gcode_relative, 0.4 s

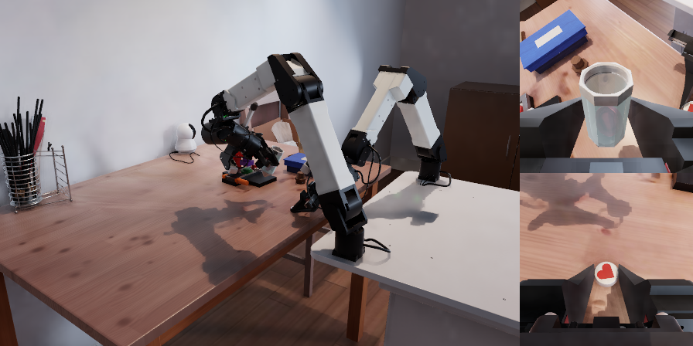R 228 137 11, 74 15 -66, 21 -98 1, 29. L 326 108 124, -25 -77 -58, -82 49 -29, 37. Camera -343 1109 502, 55 -77 -33, -81 -58 1

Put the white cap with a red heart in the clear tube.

T1 G91 G1 X2.6 Y-4.7 Z47.0 A-0.1 B1.0 C-0.3 S0.0
T2 G91 G1 X0.0 Y0.0 Z0.0 A0.0 B0.0 C0.0 S0.0
